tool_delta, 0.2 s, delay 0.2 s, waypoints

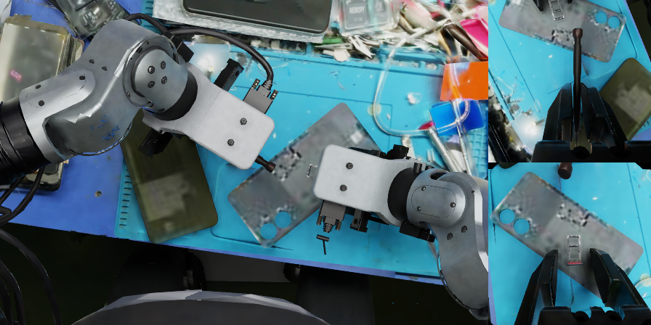R 107 684 -2, -53 83 16, 29 0 96, 33. L -6 649 37, 41 86 -30, -53 -4 -84, 9. Camera 697, 2 100 2, 100 -2 0

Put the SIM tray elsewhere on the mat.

R497498501500498502494 L500500500500500499493
